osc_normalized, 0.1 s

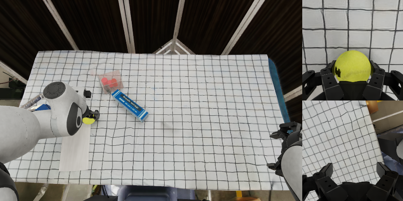R 301 -382 307, 0 0 -100, -95 31 0, 85. L 456 303 31, 0 0 -100, 4 -100 0, 61. Camera 237 -11 849, 37 1 -93, 4 -100 0

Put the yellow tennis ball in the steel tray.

[0.000, 0.000, 0.000, 0.000, 0.000, 0.000, -1.00, -0.002, 0.002, 0.130, 0.000, 0.000, 0.000, 0.51]
